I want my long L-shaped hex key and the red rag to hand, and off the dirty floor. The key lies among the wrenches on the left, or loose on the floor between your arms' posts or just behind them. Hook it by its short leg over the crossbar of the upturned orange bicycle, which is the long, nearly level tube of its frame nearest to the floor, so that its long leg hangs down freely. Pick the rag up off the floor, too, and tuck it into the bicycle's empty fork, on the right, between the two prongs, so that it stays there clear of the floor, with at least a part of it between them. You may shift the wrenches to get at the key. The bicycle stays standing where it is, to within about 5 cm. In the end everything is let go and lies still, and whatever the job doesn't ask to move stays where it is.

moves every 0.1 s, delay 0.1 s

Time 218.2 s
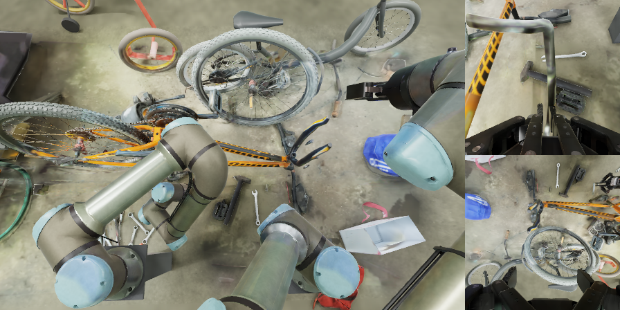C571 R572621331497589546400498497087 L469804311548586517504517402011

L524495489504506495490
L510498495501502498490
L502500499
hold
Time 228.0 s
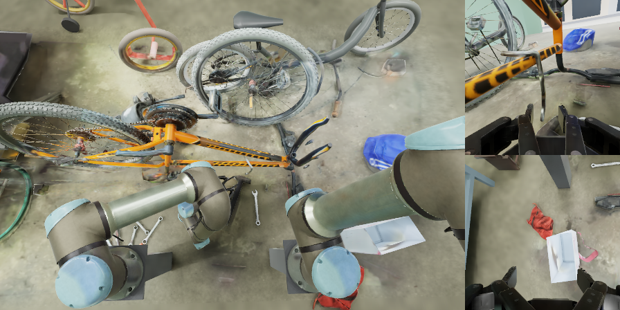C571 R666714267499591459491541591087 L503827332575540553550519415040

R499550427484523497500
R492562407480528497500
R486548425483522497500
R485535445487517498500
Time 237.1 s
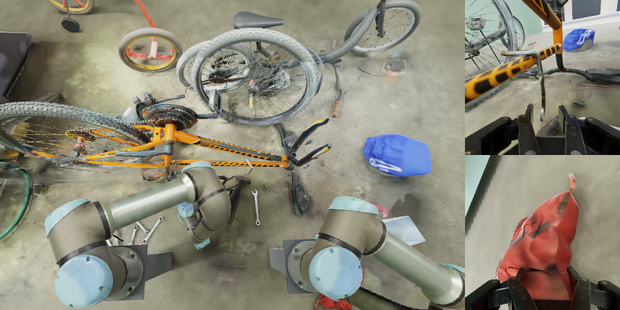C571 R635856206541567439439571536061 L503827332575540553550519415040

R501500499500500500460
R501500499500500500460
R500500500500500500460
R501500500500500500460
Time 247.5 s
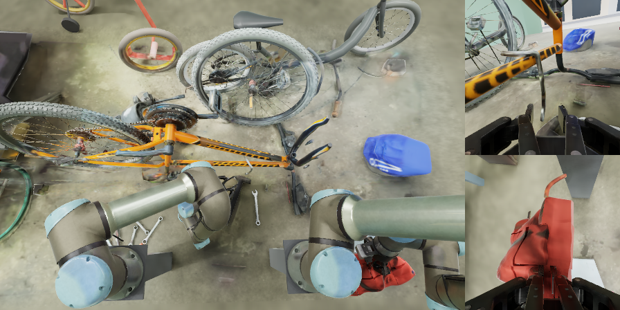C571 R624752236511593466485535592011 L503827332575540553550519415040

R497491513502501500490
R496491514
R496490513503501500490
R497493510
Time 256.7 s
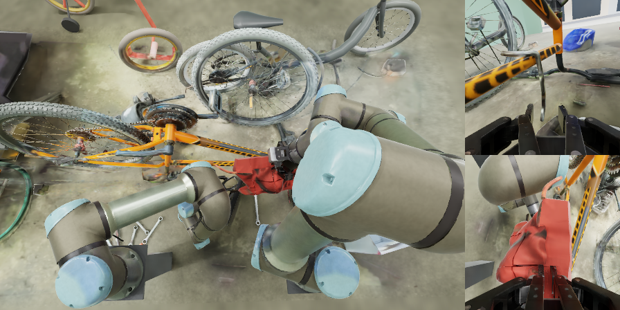C571 R533711317475597507489491599011 L503827332575540553550519415040

R494496514501501498490
R494496515
R494496515500502498490
R494496515500502498490
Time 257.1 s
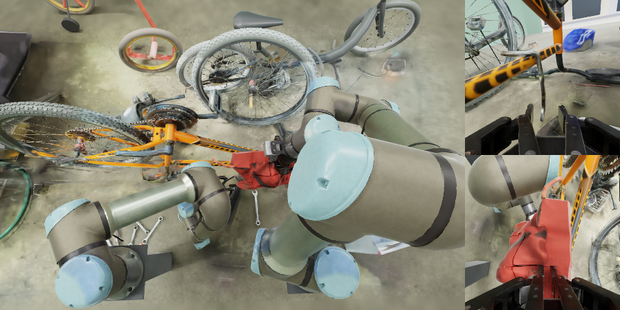C571 R531709321477597508491489599011 L503827332575540553550519415040

R495497514500502497490
R497498514501502497490
R499498515501502496490
R500498517501503496490
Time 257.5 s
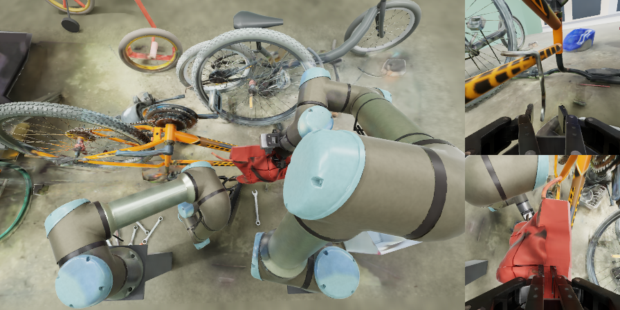C571 R530708327481598509493489599011 L503827332575540553550519415040

R500498517500503496490
R500498517500503496490
R500498515500503496490
R503499515500503496490
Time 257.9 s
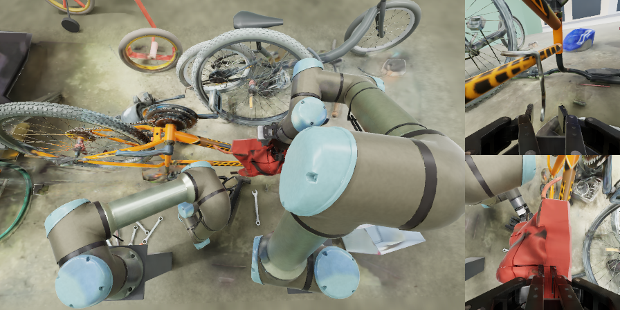C571 R530707333486598510496489599011 L503827332575540553550519415040

R504500513500503496490
R505500514500503496490
R504500512501503496490
R505500511500503496490
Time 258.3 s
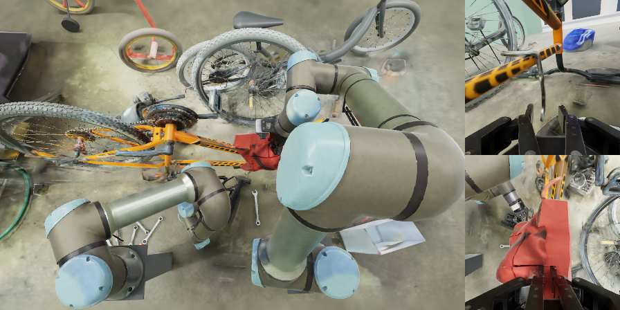C571 R532707337491599511499489599011 L503827332575540553550519415040

R504500510500503496490
R503500509500503497490
R503500508501502498490
R503500507500502498490
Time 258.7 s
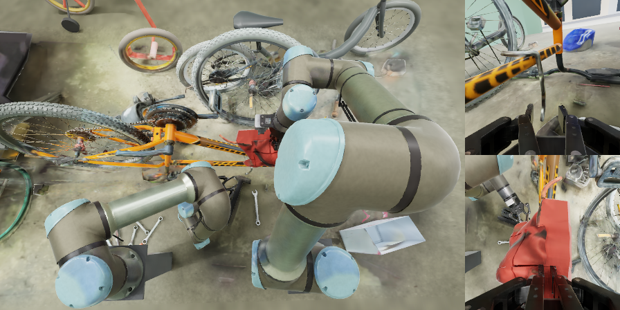C571 R533707341496599512502488599011 L503827332575540553550519415040

R503500507500501498490
R501500505
R502500505500501498490
R502500505
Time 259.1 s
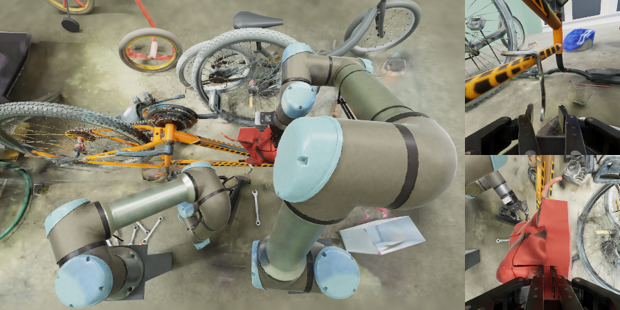C571 R534707343498599512504488599011 L503827332575540553550519415040

R503500504500502498490
R502500503
R502500504500501498490
R501500504
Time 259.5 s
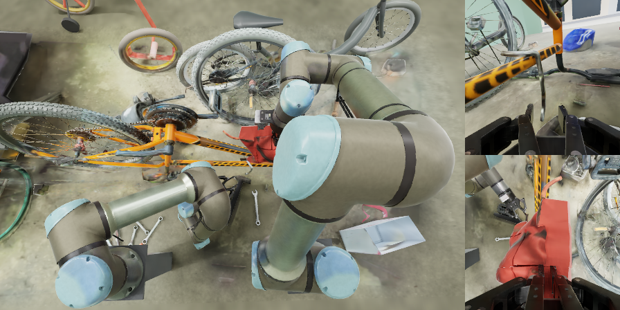C571 R535706344500599512505488599011 L503827332575540553550519415040

R501501503500501498490
R502501502
R502501503
R502500503
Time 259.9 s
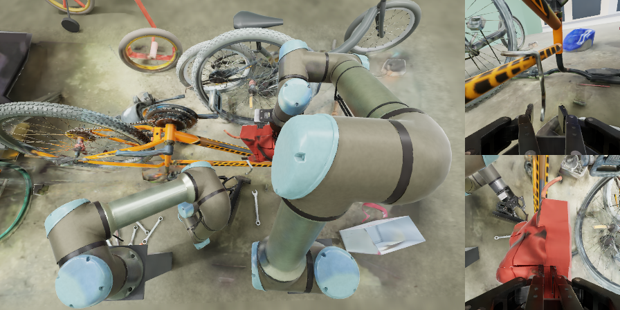C571 R536706345502599512506488599011 L503827332575540553550519415040

R502500504500501499490
R502500503
R502500503
R501500502500501499490
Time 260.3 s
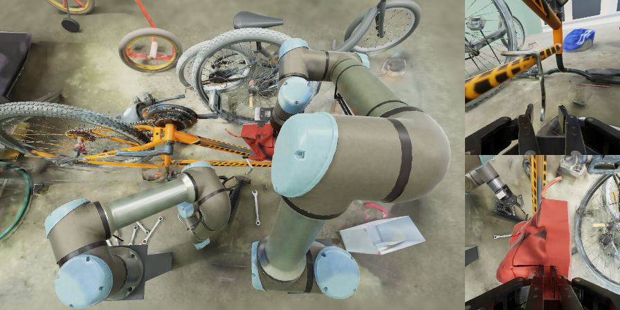C571 R536706346503599512507487599011 L503827332575540553550519415040

R501500503
R502501503
R501501502
hold
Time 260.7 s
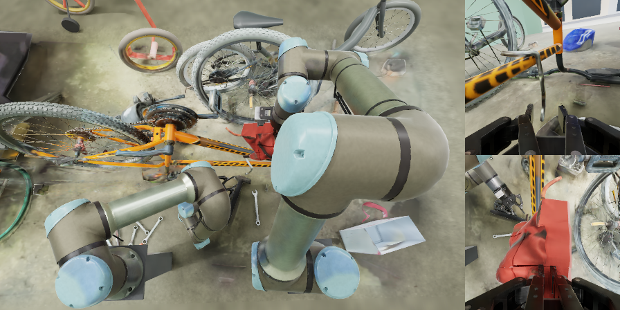C571 R537706347504599512507487599011 L503827332575540553550519415040

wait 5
R508508502500501499490
R529529507501501499490
R554555509502501498490
R570570506502501499490
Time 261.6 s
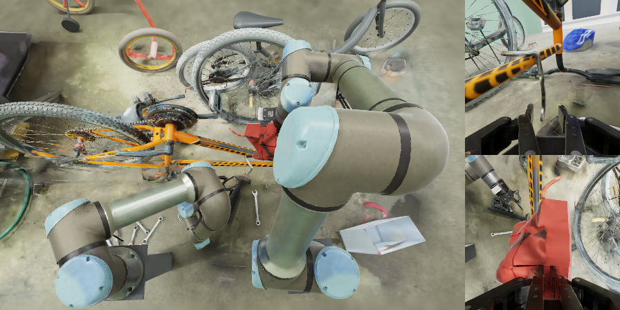C571 R543712349505599513508486599011 L503827332575540553550519415040

R566567499502502499490
R548547496
R523523496
R509506498500500498488
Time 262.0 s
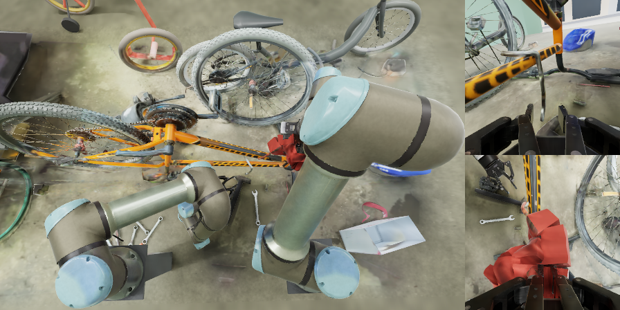C571 R562733349506599516509484598012 L503827332575540553550519415040

R506502496499501498488
R511504495500501498488
R507501498
R510502496
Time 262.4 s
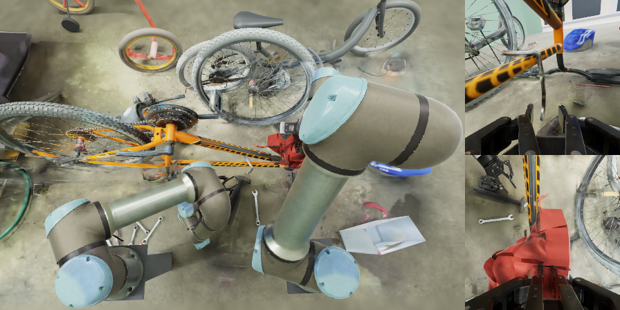C571 R562734349506598516509483598012 L503827332575540553550519415040

R506500498
R511501496
R506499498
R510499497
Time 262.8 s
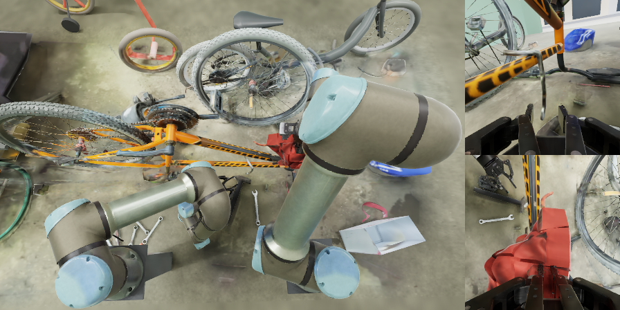C571 R562734349506599516509484598012 L503827332575540553550519415040

R505499499
R510499498
R505500498
R509499498
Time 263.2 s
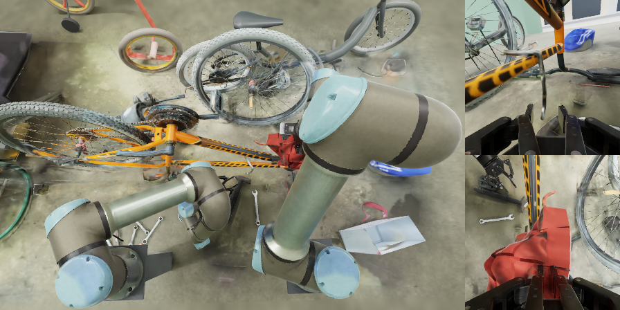C571 R562734349506599516510484598012 L503827332575540553550519415040

R505499498
R509498497
R505499498
R508498497
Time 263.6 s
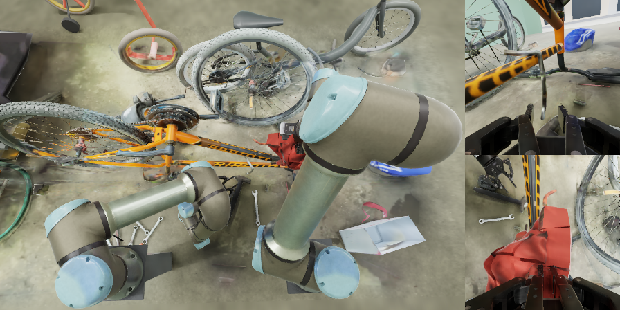C571 R563734349507599516510484598012 L503827332575540553550519415040

R505500499
R505500498
R505500498
R487483501501495499490
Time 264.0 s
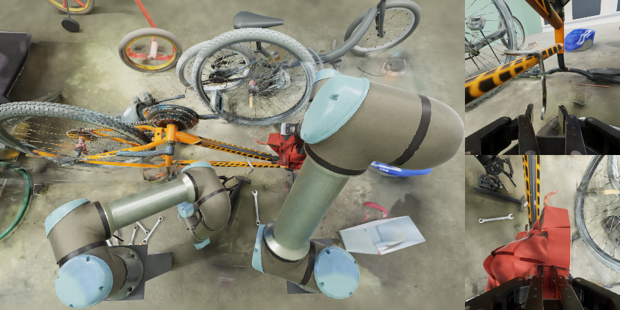C571 R563734349507598516509483598012 L503827332575540553550519415040

R446445503505484500490
R405410498509474501490
R425430497508480502490
R449453491505486501490
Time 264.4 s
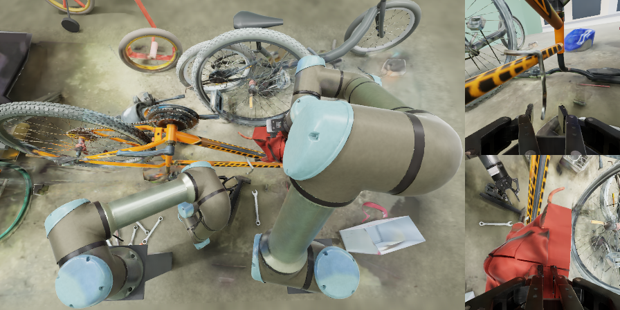C571 R543714349503597523490477597012 L503827332575540553550519415040

R482483495502495501490
R484486496501496500490
hold
hold
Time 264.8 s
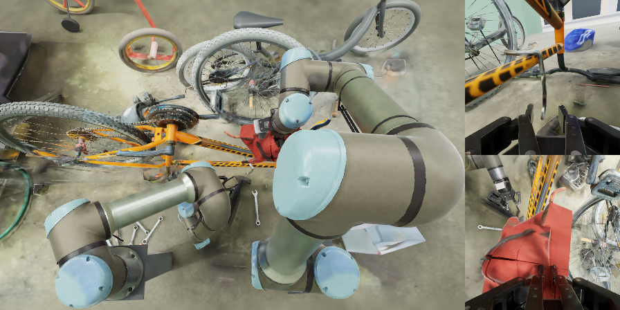C571 R534707348500597526482474595012 L503827332575540553550519415040

hold
hold
R500501500502500501490
R500502502507498502490
R500503504513496504490
